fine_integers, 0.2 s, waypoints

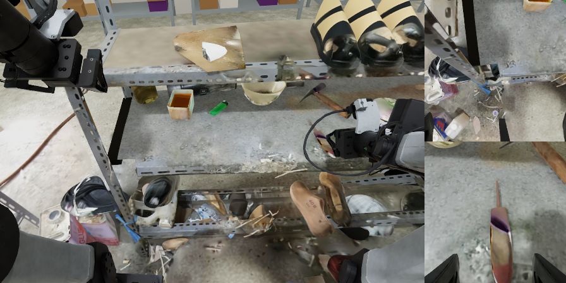R 371 -301 84, 79 18 -58, 21 -98 -2, 57. L 270 276 308, 47 0 -88, 1 -100 0, 98. Camera -90 1 558, 67 6 -74, 5 -100 -3
37104,-30074,8391,-26897,-2679,-13744,5685,27033,27619,30754,-30473,-143,-7624,9820

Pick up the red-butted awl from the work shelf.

37487,-29990,7255,-26464,-3032,-14005,5632,27035,27619,30757,-30472,-143,-7625,9820
